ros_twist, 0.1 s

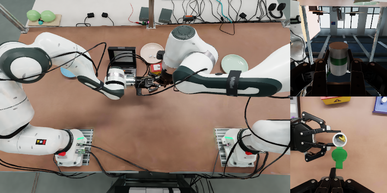R 283 -61 268, -5 4 -100, -1 -100 -4, 0. L 341 -61 179, -1 -100 -2, 100 -1 -1, 34. Camera -11 32 940, 33 2 -95, -1 -100 -3

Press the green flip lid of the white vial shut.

right_twist: {linear: {x: 0.077, y: -0.003, z: 0.004}, angular: {x: -0.03, y: -0.01, z: 0.00}}
right_gripper: {position: 0.000}
left_twist: {linear: {x: 0.011, y: 0.003, z: 0.002}, angular: {x: 0.00, y: 0.00, z: 0.00}}
left_gripper: {position: 0.000}
